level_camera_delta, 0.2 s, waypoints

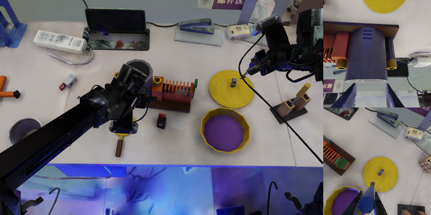R 259 583 459, -31 77 56, 87 -1 49, 15. L -88 683 415, 1 77 64, -100 -3 5, 43. Camera 840, 1 88 47, 100 -1 0

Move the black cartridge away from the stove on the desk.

R532508497497500500485 L515516491496505501501
